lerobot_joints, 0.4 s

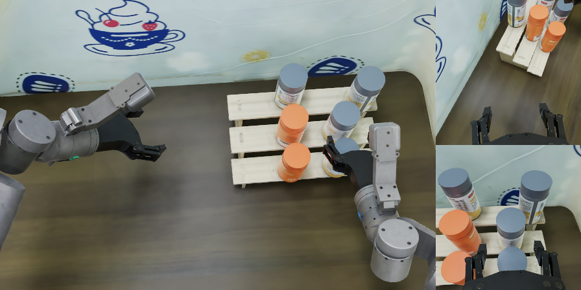R joints 20 59 -55 -122 74 10 -55, 470 -217 202, 87 1 -50, 1 -100 0, 69. L joints -44 49 38 -99 -25 55 -55, 489 143 270, 31 -59 -74, -89 -46 0, 72. Camera 134 50 1177, 33 -2 -94, -7 -100 0
{"right_j1.pos": 19.7, "right_j2.pos": 59.0, "right_j3.pos": -55.2, "right_j4.pos": -121.7, "right_j5.pos": 73.7, "right_j6.pos": 9.8, "right_j7.pos": -54.9, "right_grip.pos": 95, "left_j1.pos": -44.5, "left_j2.pos": 49.1, "left_j3.pos": 37.9, "left_j4.pos": -98.5, "left_j5.pos": -24.5, "left_j6.pos": 54.7, "left_j7.pos": -54.7, "left_grip.pos": 99}

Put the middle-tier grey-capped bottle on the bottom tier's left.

{"right_j1.pos": 20.3, "right_j2.pos": 57.5, "right_j3.pos": -55.3, "right_j4.pos": -119.3, "right_j5.pos": 73.3, "right_j6.pos": 10.2, "right_j7.pos": -54.1, "right_grip.pos": 93, "left_j1.pos": -44.7, "left_j2.pos": 49.3, "left_j3.pos": 37.9, "left_j4.pos": -98.6, "left_j5.pos": -24.6, "left_j6.pos": 54.7, "left_j7.pos": -54.6, "left_grip.pos": 100}
